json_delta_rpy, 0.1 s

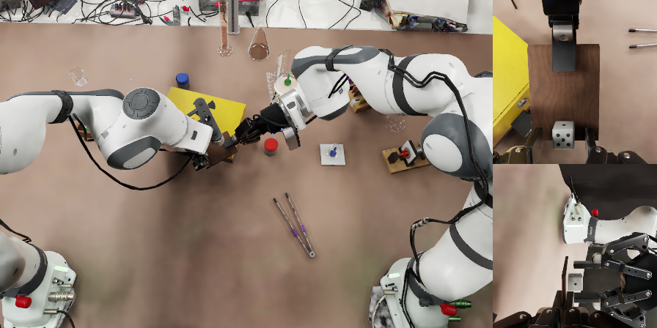R 326 5 239, -42 86 -27, -18 22 96, 4. L 291 78 234, 18 -24 -95, -90 -44 -6, 45. Camera -198 -30 1184, 44 -1 -90, 2 -100 2

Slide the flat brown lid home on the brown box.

{"right": {"grip": 0.00}}
